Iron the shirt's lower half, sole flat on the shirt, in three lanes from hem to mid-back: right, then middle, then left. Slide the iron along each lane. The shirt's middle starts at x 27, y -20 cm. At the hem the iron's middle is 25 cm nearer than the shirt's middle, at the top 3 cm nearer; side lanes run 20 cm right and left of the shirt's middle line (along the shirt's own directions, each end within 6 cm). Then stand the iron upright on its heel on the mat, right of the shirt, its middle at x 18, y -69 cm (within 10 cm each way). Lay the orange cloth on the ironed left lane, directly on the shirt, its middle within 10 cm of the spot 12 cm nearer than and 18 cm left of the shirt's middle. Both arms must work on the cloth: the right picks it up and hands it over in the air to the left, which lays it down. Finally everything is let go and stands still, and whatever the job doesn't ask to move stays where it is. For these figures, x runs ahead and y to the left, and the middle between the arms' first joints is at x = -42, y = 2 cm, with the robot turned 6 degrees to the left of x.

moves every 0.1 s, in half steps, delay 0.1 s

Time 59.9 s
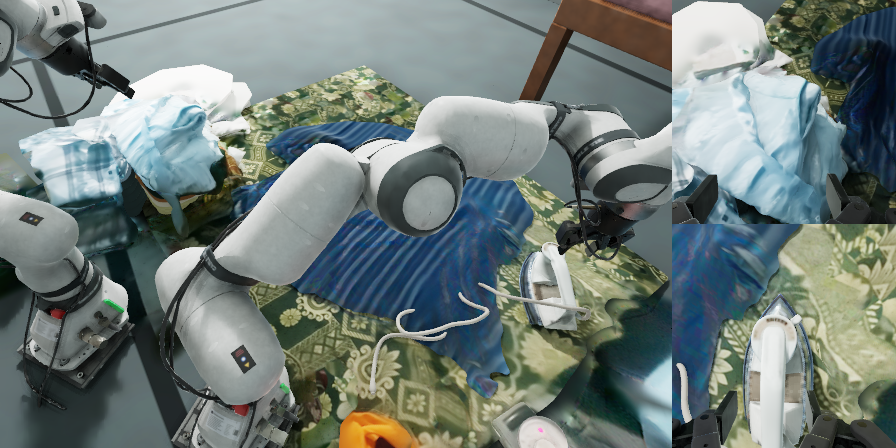C551 R639678371498600506600503494060e524594344 L378619440519587546591502459089e335575294

hold
R497510499497500499500
R496520497496500497500
R496534497494502496500
R496538495494502496500
R497538495
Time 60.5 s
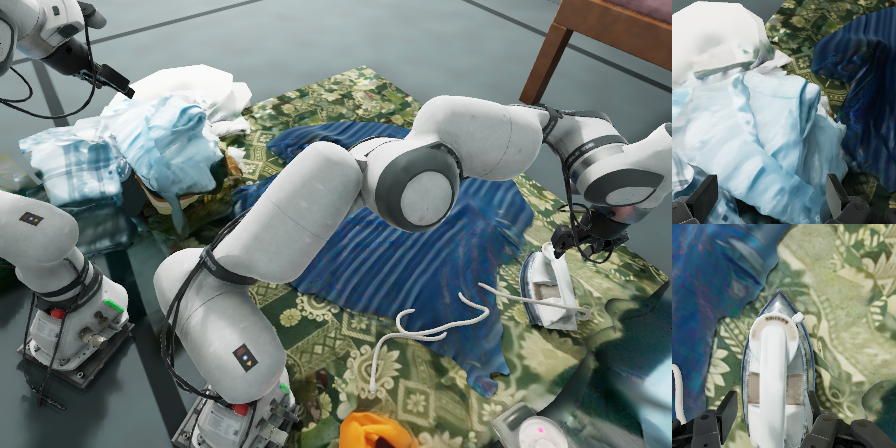C551 R638683371499600503600501493060e523594346 L378619440519587546591502459089e335575294

R500536496496500497500
R501534497
R499534503
R499532503
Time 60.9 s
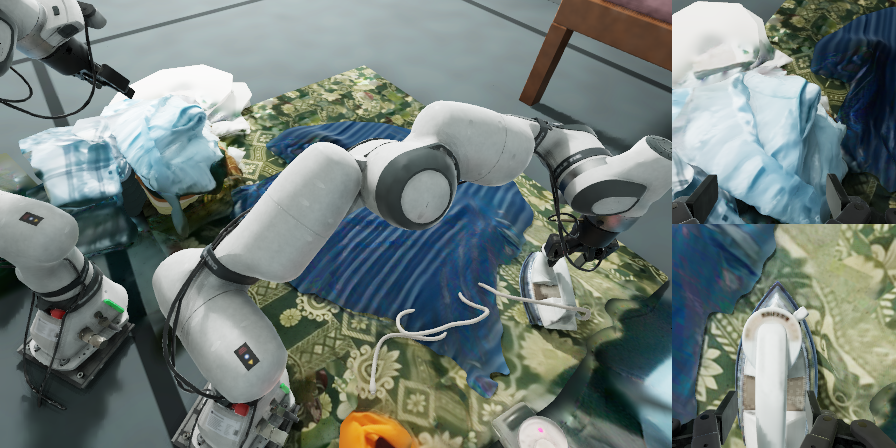C551 R638691370500600501600500493060e523597347 L378619440519587546591502459089e335575294

R502530499
R502520499
R500516500
R501514502
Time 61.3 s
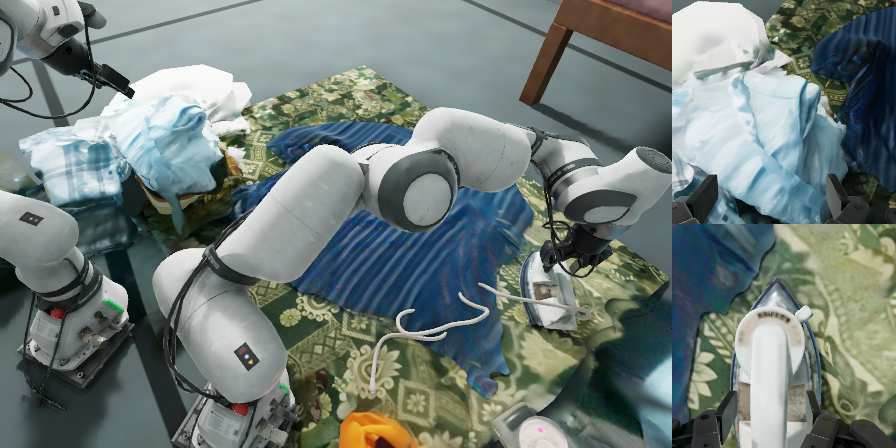C551 R638696370500600501600500493060e523599348 L378619440519587546591502459089e335575294

R501518502
R501516502
R501512502
R501512502
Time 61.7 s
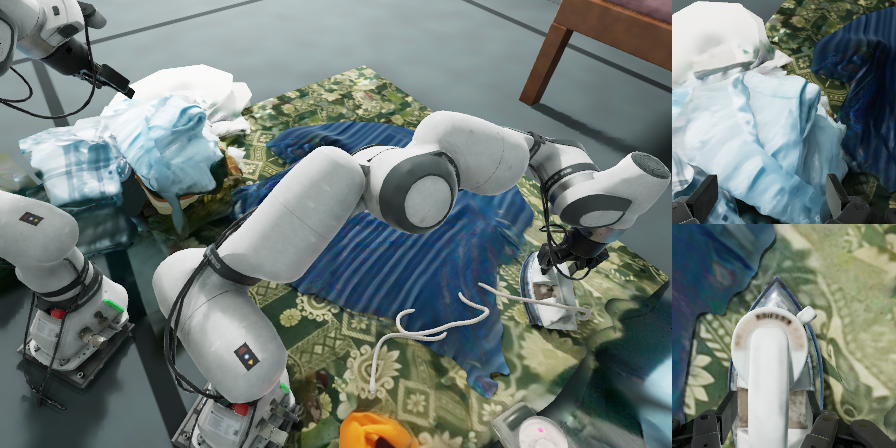C551 R638699370500600501600500493060e524600348 L378619440519587546591502459089e335575294

R502516499
R503510501
hold
hold
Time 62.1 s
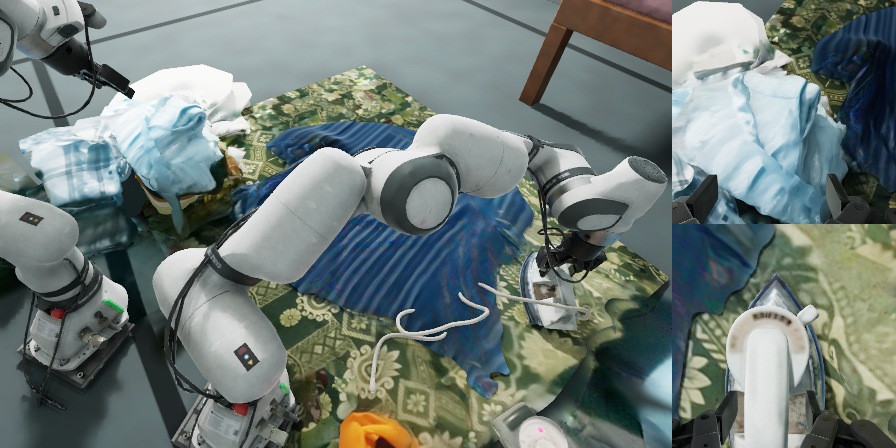C551 R638701370500600501600500493060e524601348 L378619440519587546591502459089e335575294

hold
hold
R498500501500500500460
R498500501500500500460
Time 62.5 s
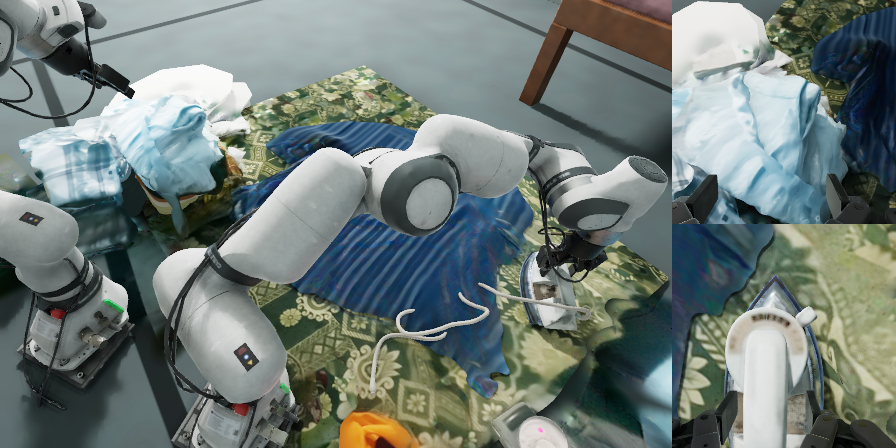C551 R638701370500600501600500493057e524601348 L378619440519587546591502459089e335575294

R500500500500500500460
R499500498500500500460
R500500500500500500464
R499500503500500500473
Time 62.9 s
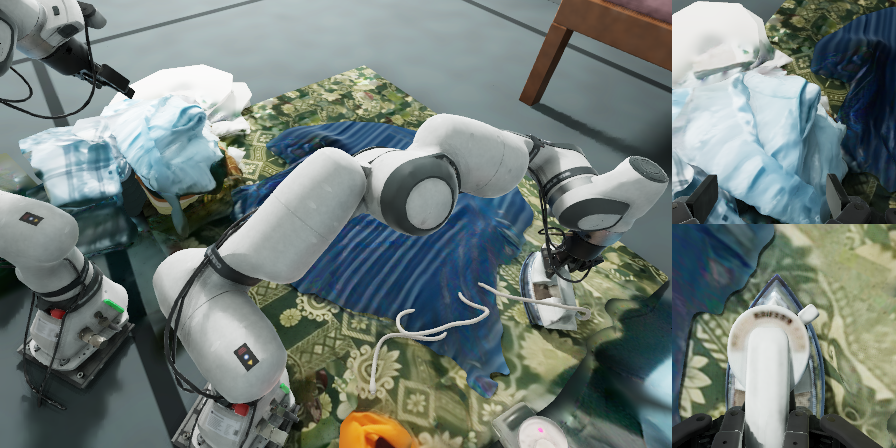C551 R638701370500600501600500493027e524601348 L378619440519587546591502459089e335575294

R499498503500500500472
R499500503500500500472
R499500503
R499500503
R499500503
R501498502
R501500502
R500500500
R500500500
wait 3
R500492500504500500490
R499486498508500498490
R498476496511500499490
R500468496511500499490
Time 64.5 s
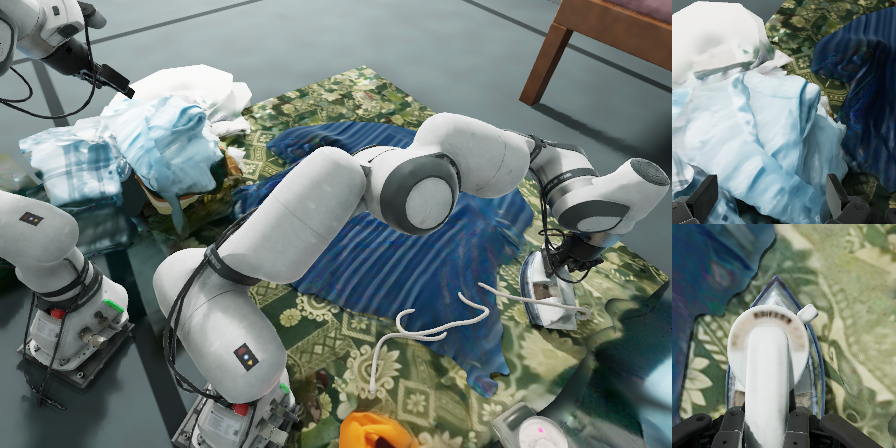C551 R638700370500600505600500493027e524599348 L378619440519587546591502459089e335575294

R504468494509500500490
R505468493508500498490
R505470491505500497490
R503470492505500497490
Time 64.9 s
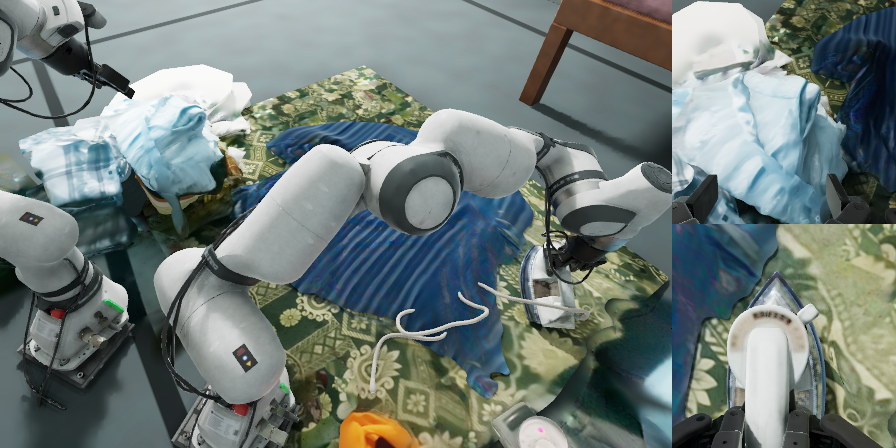C551 R637698370500600510600501492028e524596346 L378619440519587546591502459089e335575294

R505464496510498497490
R505458496514498498490
R507452497521500497490
R508450498522500496490
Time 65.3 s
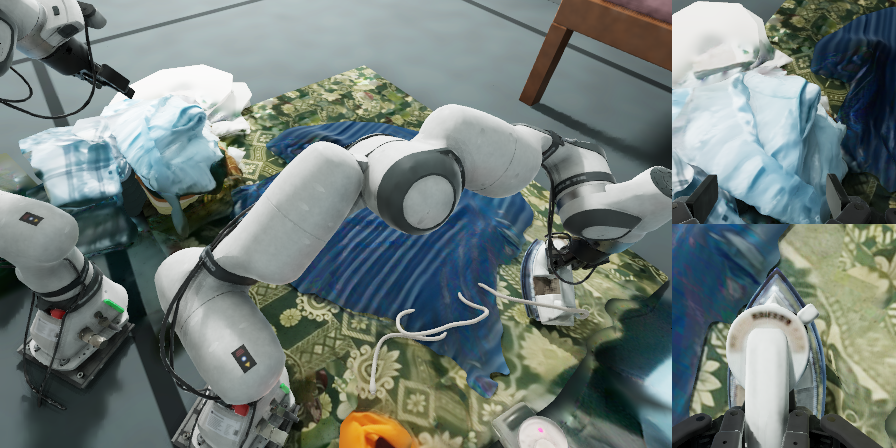C551 R637694370500599517600501493028e523593344 L378619440519587546591502459089e335575294

R509456514524500495490
R509462524522500496490
R510468540525500497490
R512470543527500496490
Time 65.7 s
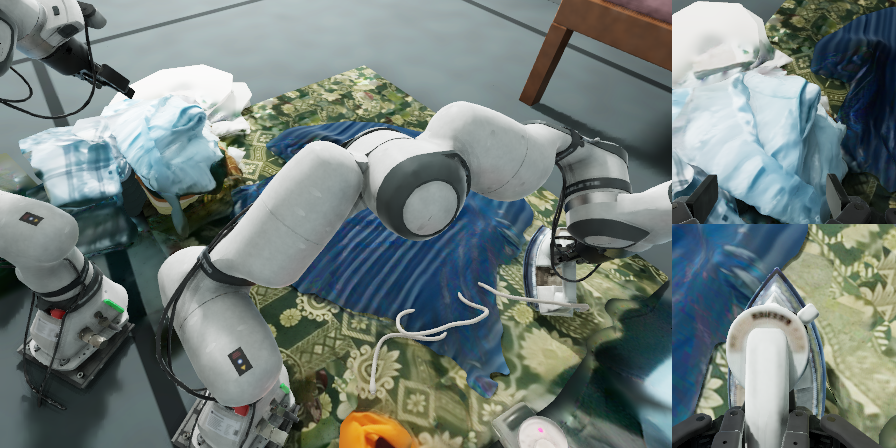C551 R638690373502595533600501493027e523589340 L378619440519587546591502459089e335575294

R514468544527500496490
R514468544527502496490
R514468547527500496490
R515468546527500496490
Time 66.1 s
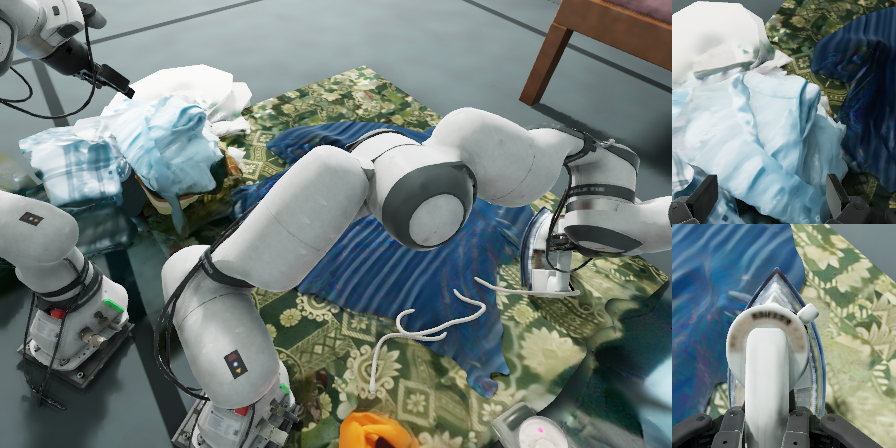C551 R639688383503587549600501493027e524589338 L378619440519587546591502459089e335575294

R516468543527502496490
R517468545529502495490
R513472527518500496490
R514476520513500496490
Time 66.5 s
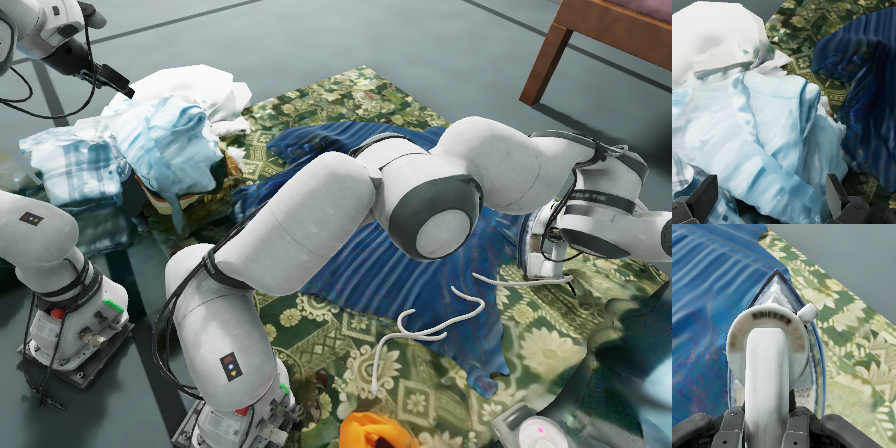C551 R640686392504578563600501492028e526591336 L378619440519587546591502459089e335575294

R512476521516500497490
R512482516516500497490
R510488506513500498490
R510492497508502498490
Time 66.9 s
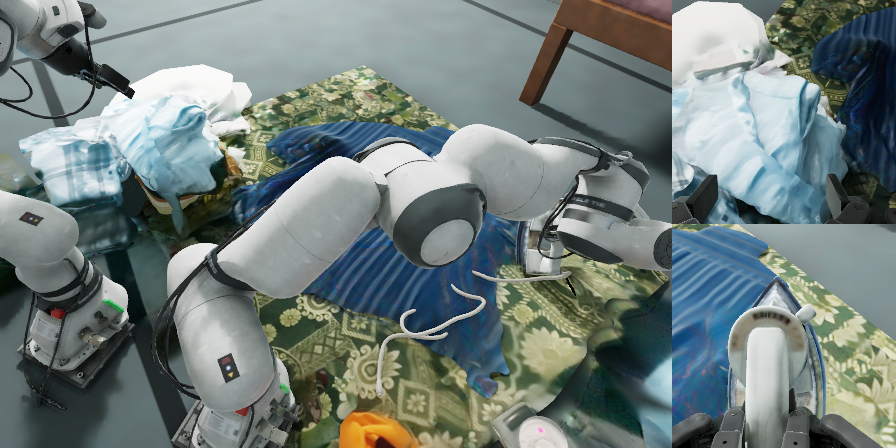C551 R640687395505573568600501493028e528593335 L378619440519587546591502459089e335575294

R509490500510502497490
R509484500507500497490
R506488499
R505494497
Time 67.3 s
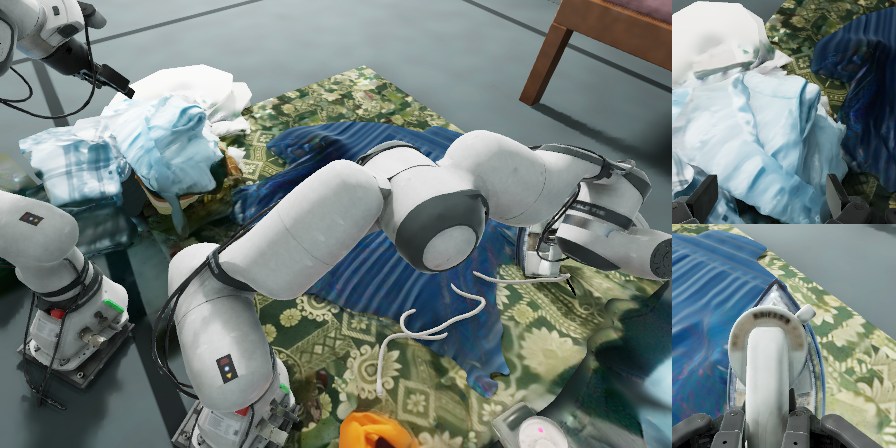C551 R641689395505571570600501492028e528594334 L378619440519587546591502459089e335575294

R507498497505500497490
R506502495505500497490
R505506493
R505506493
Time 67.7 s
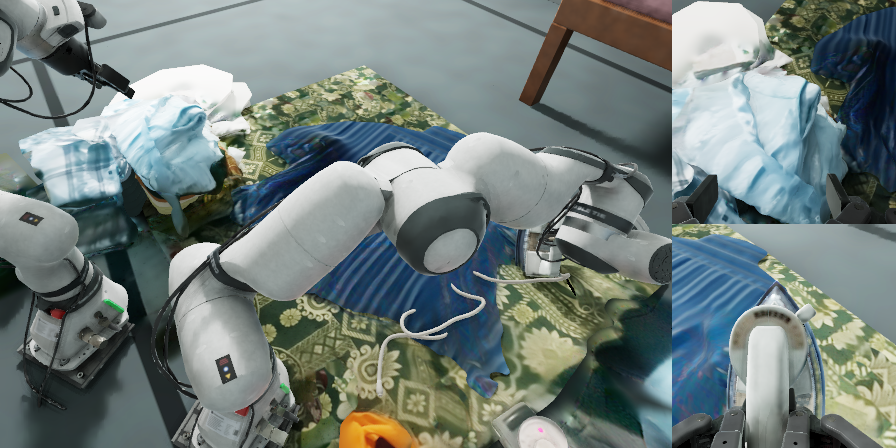C551 R641689395505569572600500492028e529594334 L378619440519587546591502459089e335575294

R505506493
R505506491
R505506491
R505506491
R505506491
R505506491
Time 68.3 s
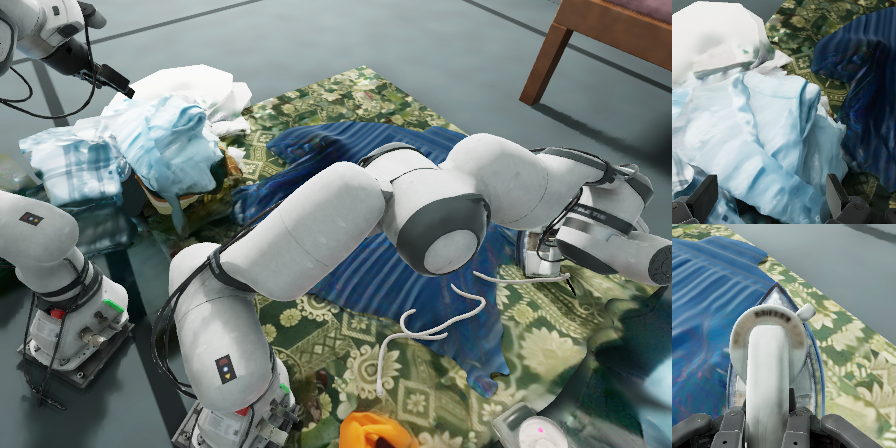C551 R641689395505569573600500493028e529594333 L378619440519587546591502459089e335575294

R505506491
R505506491
R505506491
R505506491
R503506492
R503506492
R503506488506502499490
R503508483511502499490
R501506475517500498490
R500506471517500498490
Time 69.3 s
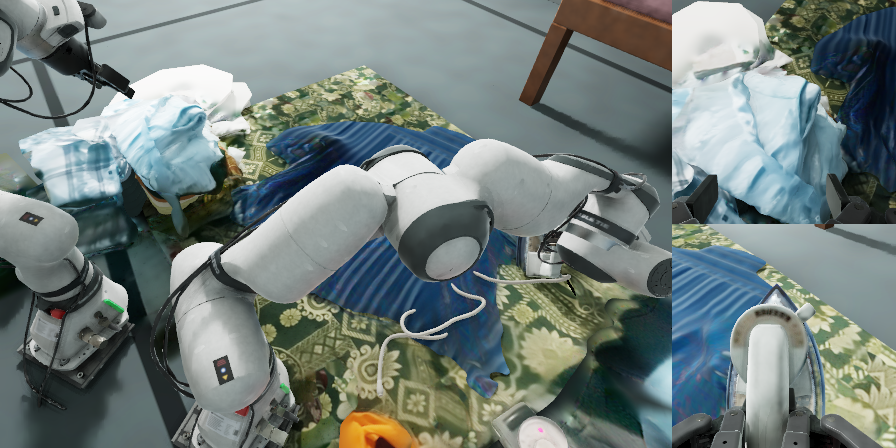C551 R642689393506562578600500492028e530594330 L378619440519587546591502459089e335575294

R497504470519500498490
R496502473519500498490
R496502473519500498490
R497500475521500499490
